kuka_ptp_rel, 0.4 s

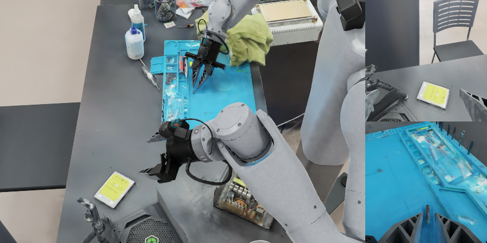R joints -8 -13 -42 -88 57 -20 33, 354 -269 20, 33 69 -64, 90 -43 0, 11. L joints 75 -34 -77 -135 -104 49 62, 451 190 262, 79 -14 -59, -16 -99 2, 83. Camera 335 726 1056, 4 -63 -78, -100 -5 -1

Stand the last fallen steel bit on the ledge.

R: PTP_REL {A1 -1.08, A2 -2.22, A3 -0.10, A4 2.39, A5 0.24, A6 -1.84, A7 0.69}
R: GRIP(10.0)
